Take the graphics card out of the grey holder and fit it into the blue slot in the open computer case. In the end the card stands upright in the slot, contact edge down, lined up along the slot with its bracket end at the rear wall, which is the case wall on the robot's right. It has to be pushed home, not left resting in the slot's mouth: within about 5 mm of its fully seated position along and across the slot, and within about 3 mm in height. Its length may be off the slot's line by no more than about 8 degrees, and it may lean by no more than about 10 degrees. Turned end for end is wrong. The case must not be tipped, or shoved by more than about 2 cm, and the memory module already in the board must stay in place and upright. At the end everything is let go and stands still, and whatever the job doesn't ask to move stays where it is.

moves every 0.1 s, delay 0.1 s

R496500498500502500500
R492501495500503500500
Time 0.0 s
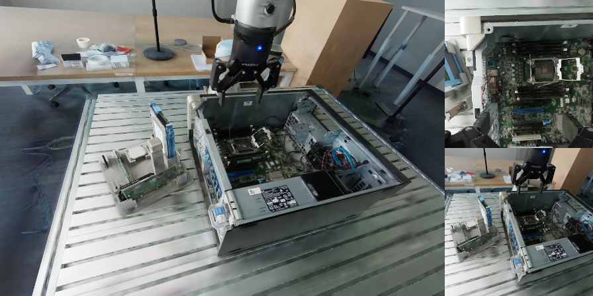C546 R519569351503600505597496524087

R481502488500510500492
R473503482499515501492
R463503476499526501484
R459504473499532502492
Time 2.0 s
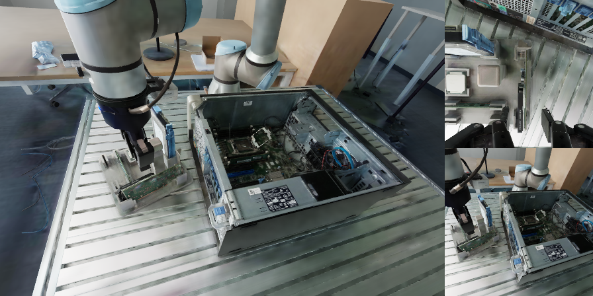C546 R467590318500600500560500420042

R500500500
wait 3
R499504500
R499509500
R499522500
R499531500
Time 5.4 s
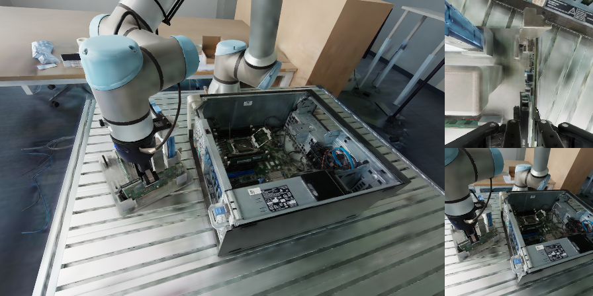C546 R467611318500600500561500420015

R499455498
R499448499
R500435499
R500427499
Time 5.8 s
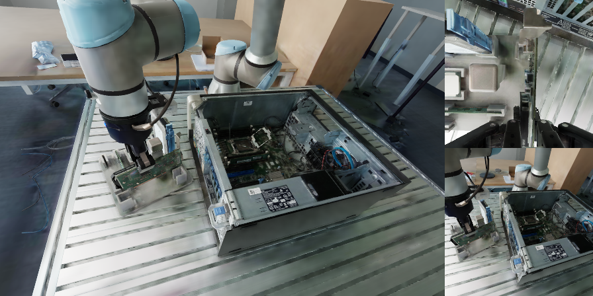C546 R466595318500600500561500420015

R503427500
R506433501
R515450504
R522461505500498500490
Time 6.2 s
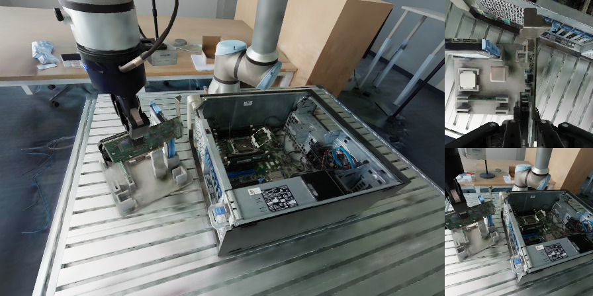C546 R467574318500600500561500420015

R528478507500490500490
R529485507499482500490
R529495508499475500490
R530498508499472500490
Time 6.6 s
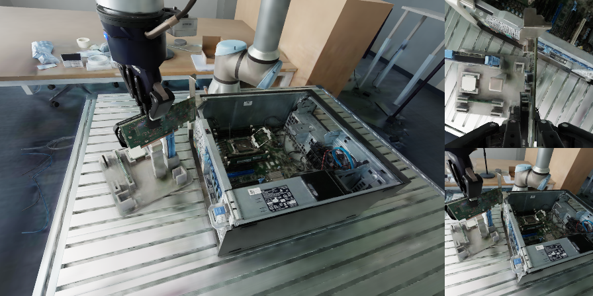C546 R475564320501600500568500427015

R530500508499468499490
R530500508499466499490
R530501508499463499490
R530501508498462500490
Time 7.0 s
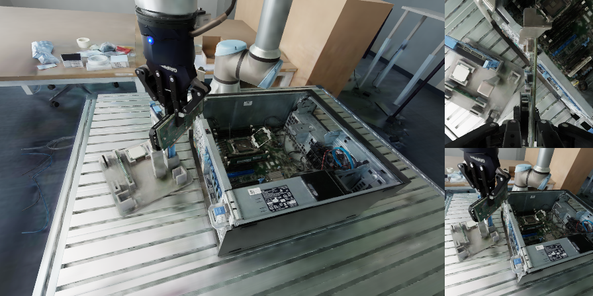C546 R487564324502600499593498463015

R530501508498459499490
R529501508498458499490
R530501508499457499490
R530501509499456500490
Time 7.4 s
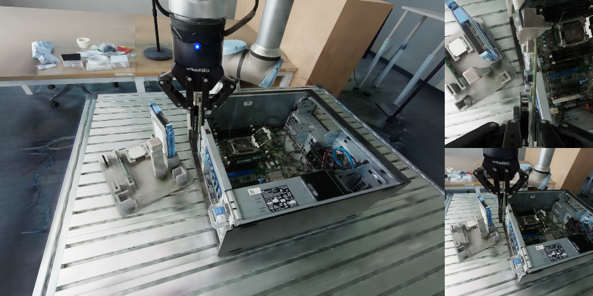C546 R497565327504600499599496513015

R530500508499456499490
R530501509498456499490
R530501509498457499490
R530501509498456499490
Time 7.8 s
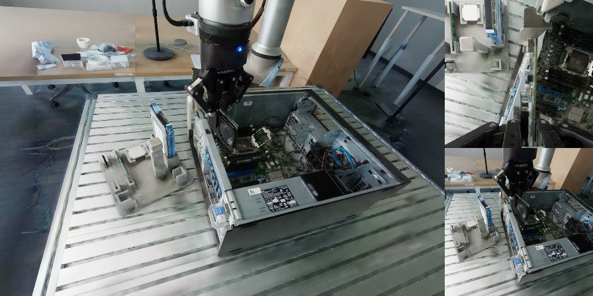C546 R508565330505600500578496563015

R529501508499457499490
R530502509499458499490
R530502509499461500490
R530501509499463500490
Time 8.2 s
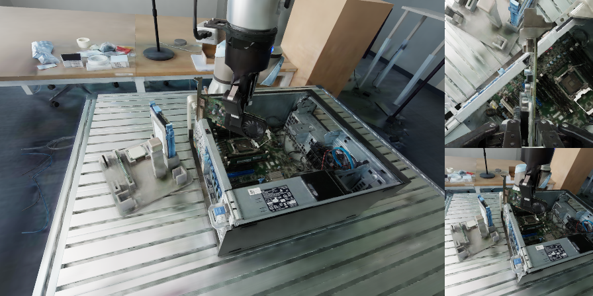C546 R518566333506600501535497594015

R530501508499466500490
R530501509499467499490
R529501509499471499490
R529501509499473499490
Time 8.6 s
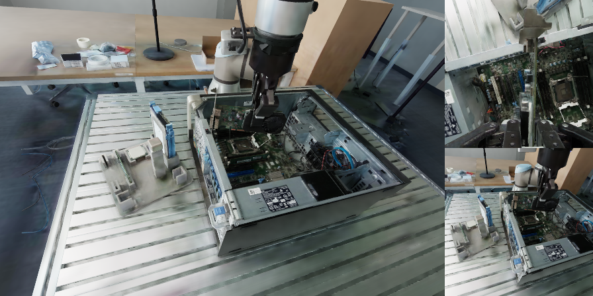C546 R529567335506600503493498600015

R523501507499482500490
R517501505499487500490
R508499502500495500490
R503499501
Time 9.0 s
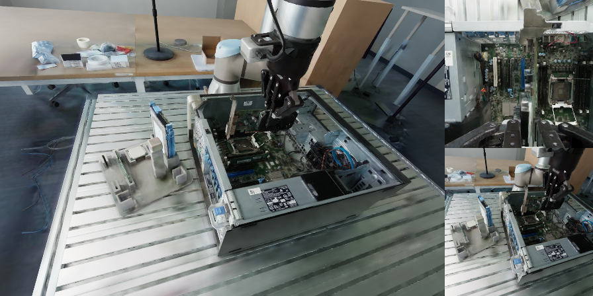C546 R536567338506600503471498596015

hold
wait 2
R500505500
R499510500
R497527501
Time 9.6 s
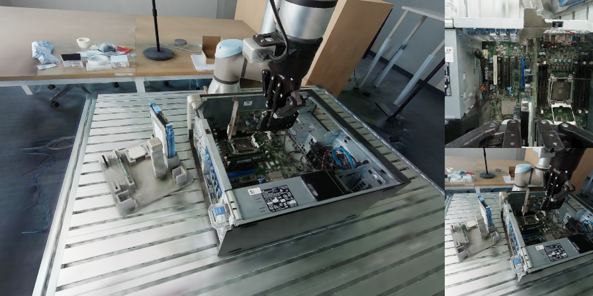C546 R537568338506600504470498595015

R496539501
R496552501
R497554501
R498555501
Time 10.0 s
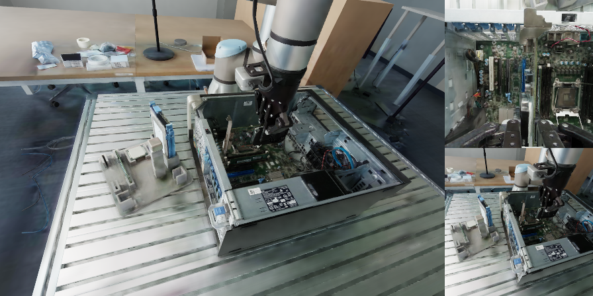C546 R536582338506600504470498595015

R499552501
R500542500
R500533501
R497521500
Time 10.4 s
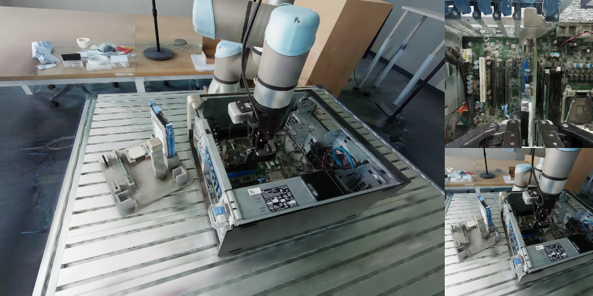C546 R535599338506600504470498595015

R494517499
R490511497
R490510497
R492508499
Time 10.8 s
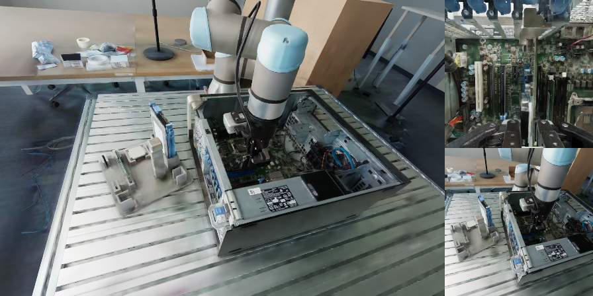C546 R533605337506600504470498595015

R495508500
R498505500
R499502500
hold
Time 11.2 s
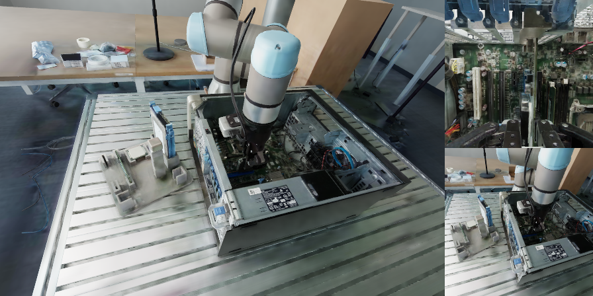C546 R532607337506600504470498595015

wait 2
R500501499
R500502498
R500503498
R500503499
R500503500
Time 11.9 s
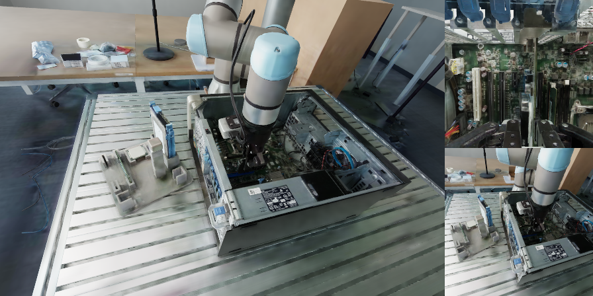C546 R531608337506600504470498595015

R500504500
R500504500
R500504500
R500503501
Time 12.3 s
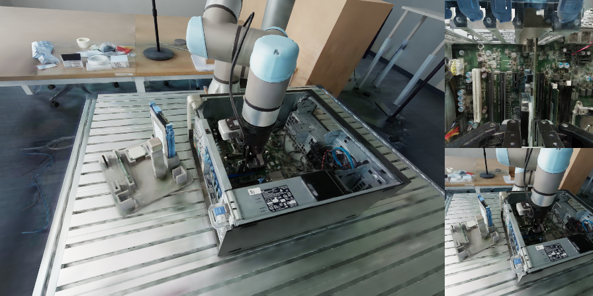C546 R531609336506600504470498595015

R501503501
R501503501
R501504501
R500504501
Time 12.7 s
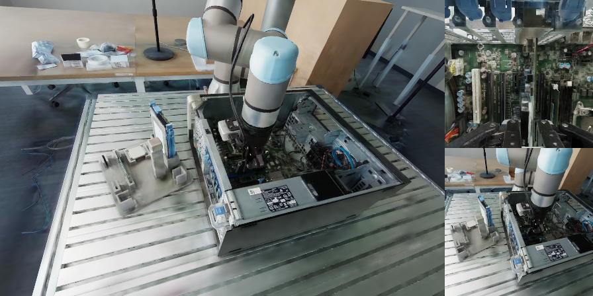C546 R531609336506600503470498595015

R500504501
R500502501
hold
hold
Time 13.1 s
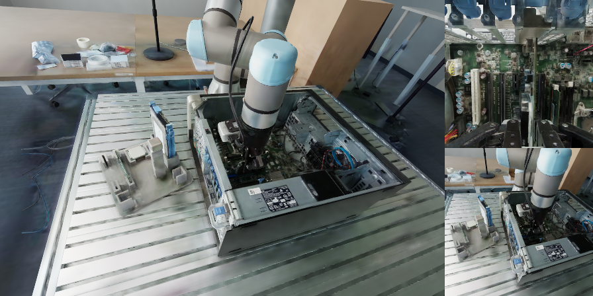C546 R531610336506600503470498595015

hold
R501501501500500500517
R501501501500500500517
R500501501500500500517
R500499499499500500509
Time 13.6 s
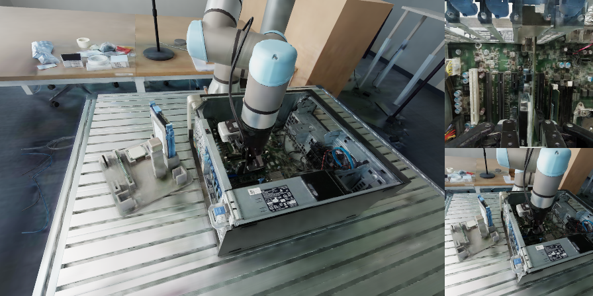C546 R531611337506600504470498595028

R500495499
R500490499
R500479500
R500470499
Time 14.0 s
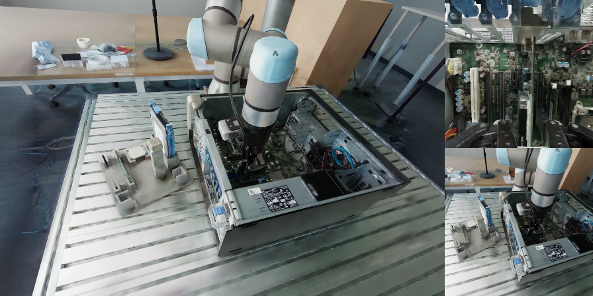C546 R532610337506600503470499595032

R500459499
R500453498
R500448498
R500448499
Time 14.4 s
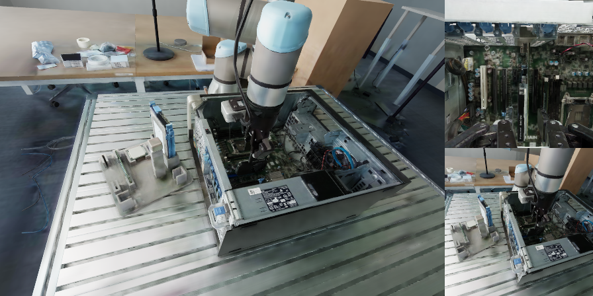C546 R531595337506600503470499595032

R500455499
R500463499
R500476499
R500483499
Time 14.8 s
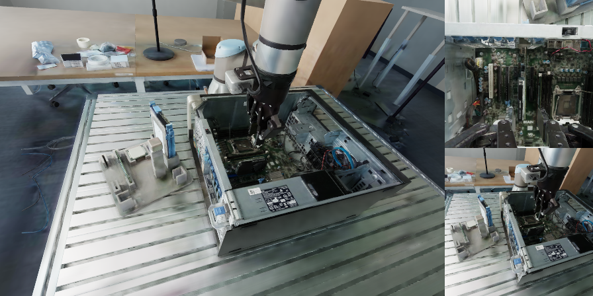C546 R531580337506600503470499595032

R500492500
R500495499
R500498500
hold
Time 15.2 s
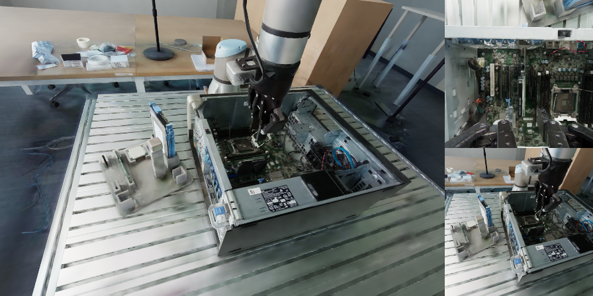C546 R531577337506600503470499595032

hold
hold
hold
hold
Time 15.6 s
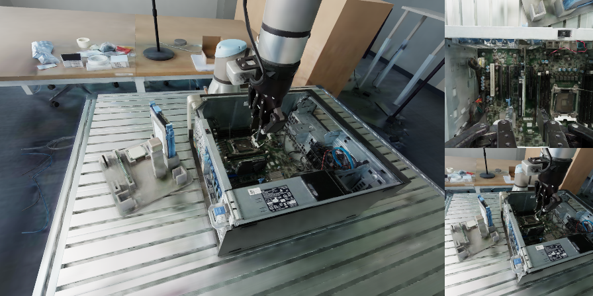C546 R531577337506600503470499595032

hold
hold
hold
hold
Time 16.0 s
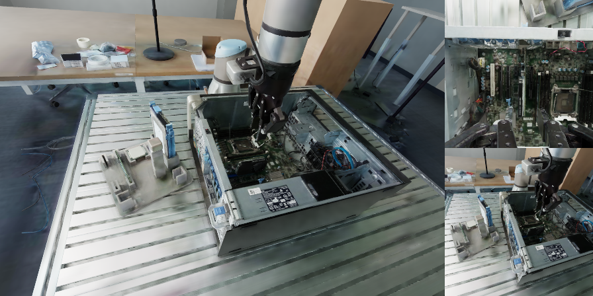C546 R531577337506600503470499595032

hold
hold
hold
hold
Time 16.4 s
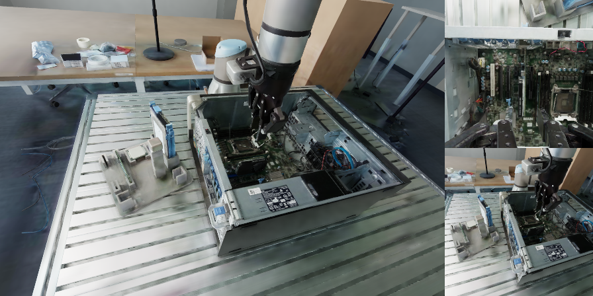C546 R531577337506600503470499595032

done
